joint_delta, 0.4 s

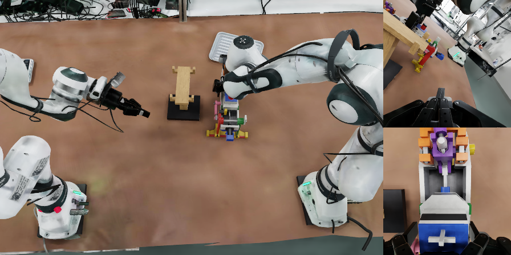R joints 59 13 -19 -132 9 146 39, 406 -174 112, 2 4 -100, -9 -100 -4, 87. L joints 70 18 -93 -153 -72 124 102, 272 168 216, -32 -89 -33, -75 3 67, 0. Camera -271 20 1221, 43 -2 -90, -4 -100 0

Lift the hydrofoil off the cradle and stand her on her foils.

R508406490525429372553501 L500500500500500500500501
